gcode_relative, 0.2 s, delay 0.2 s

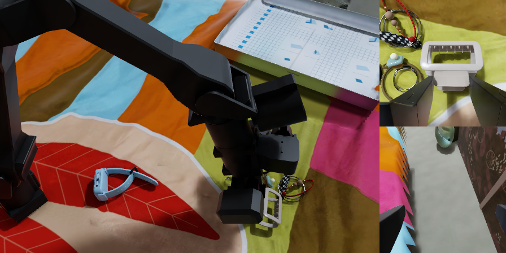R 357 -470 294, 76 2 -65, 3 -100 0, 86. L 261 145 65, 17 -35 -92, -88 -47 2, 30. Camera -42 31 549, 52 45 -72, 66 -75 0

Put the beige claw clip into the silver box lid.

T2 G91 G1 X-0.3 Y-0.6 Z6.4 A0.0 B0.0 C0.0 S26.4
